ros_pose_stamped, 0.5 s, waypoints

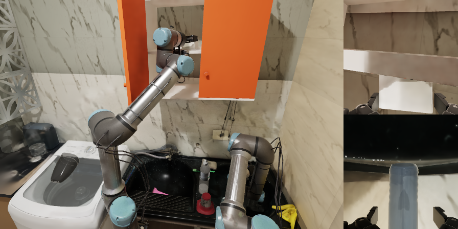R 630 -480 88, 67 -73 -11, 74 68 0, 88. L 574 79 950, 95 -30 -8, 28 95 -14, 88. Camera -545 1 996, 90 14 -41, 15 -99 0
right_pose: {position: {x: 0.6296, y: -0.4801, z: 0.0882}, orientation: {x: 0.299, y: 0.681, z: -0.269, w: 0.612}}
right_gripper: {position: 0.0876}
left_pose: {position: {x: 0.5735, y: 0.0786, z: 0.9504}, orientation: {x: 0.060, y: 0.734, z: -0.147, w: 0.660}}
left_gripper: {position: 0.0876}

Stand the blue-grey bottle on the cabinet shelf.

left_pose: {position: {x: 0.4847, y: 0.0959, z: 0.9566}, orientation: {x: 0.066, y: 0.735, z: -0.141, w: 0.660}}
